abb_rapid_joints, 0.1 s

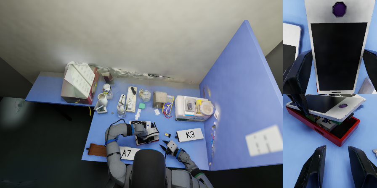R joints 8 -50 29 -12 27 -6 24, 200 -101 38, 52 73 -44, 81 -58 0, 29. L joints -84 37 -86 -6 -89 63 10, 234 0 46, 8 -28 -96, -96 -28 0, 64. Camera 6 42 1026, 50 2 -87, 8 -100 2
T_ROB_R: MoveAbsJ [7.9,-49.7,29.3,-12.5,26.9,-5.5,24.2], vmax, fine, tool0;
T_ROB_R: g_MoveTo 29.2;
T_ROB_L: MoveAbsJ [-83.8,36.8,-85.8,-6.5,-89.4,62.6,10.2], vmax, fine, tool0;
T_ROB_L: g_MoveTo 63.9;

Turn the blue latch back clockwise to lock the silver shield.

T_ROB_R: g_MoveTo 30.0;
T_ROB_L: MoveAbsJ [-83.8,36.7,-85.7,-6.2,-88.5,63.2,9.6], vmax, fine, tool0;
T_ROB_L: g_MoveTo 52.5;
